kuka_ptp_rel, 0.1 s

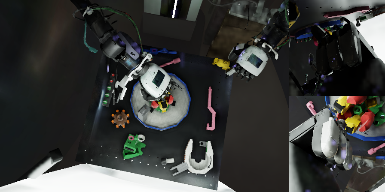R joints -8 -69 63 33 -25 -117, 427 -28 121, -17 -3 -99, -38 -92 9, 90, tips 13 132 73, 16 14 81, 16 74 8, 35 72 0, 52 73 -14. L joints 103 -45 41 -15 -89 41, 255 249 48, -6 -80 -60, 100 -9 3, 37, tips 33 -100 69, 30 -36 71, 21 -72 11, 36 -69 -3, 50 -67 -14. Camera 735 22 1182, -25 -5 -97, -22 98 0

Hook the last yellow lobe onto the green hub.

R: GRIP(95.0)
L: PTP_REL {A1 0.16, A2 0.07, A3 -0.02, A4 -0.42, A5 0.32, A6 -0.08}
L: GRIP(43.4)
